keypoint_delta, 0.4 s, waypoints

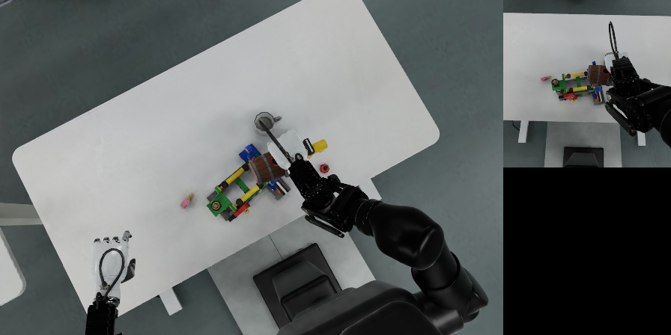R 79 1202 147, -32 90 -28, -41 13 90, 70, tips -69 116 185, -61 196 192, -65 125 143, -84 131 131, -103 137 120. L -291 1139 -76, 32 93 21, -14 -18 97, 52, tips 38 104 195, 40 187 209, 45 124 155, 66 127 146, 87 134 139. Camera 1395, 0 99 11, 100 0 0

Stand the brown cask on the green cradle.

R440480479492512548508488456t500500500i500499500 L500499501500500505501502495t500501500i500499500
